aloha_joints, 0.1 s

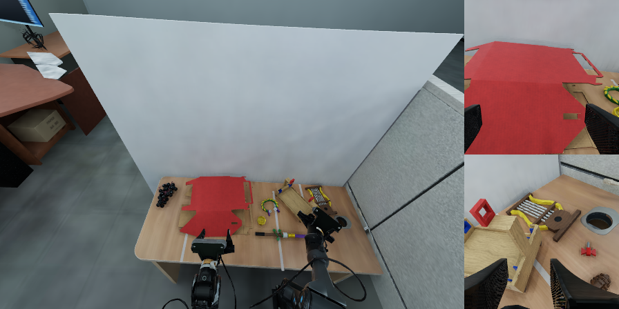R joints -22 67 -22 64 -7 -46, 281 -286 127, 73 -38 -57, -57 -80 -20, 40. L joints -2 2 0 -8 21 -1, 179 146 138, 95 -3 -31, 1 -99 14, 99. Camera -120 79 924, 69 3 -72, 8 -100 3
[-0.029, 0.032, 0.003, -0.132, 0.373, -0.015, 1.00, -0.378, 1.164, -0.391, 1.119, -0.123, -0.801, 0.41]

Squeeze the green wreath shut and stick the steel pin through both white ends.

[-0.029, 0.032, 0.003, -0.132, 0.373, -0.015, 1.00, -0.399, 1.265, -0.426, 1.474, -0.206, -1.143, 0.40]
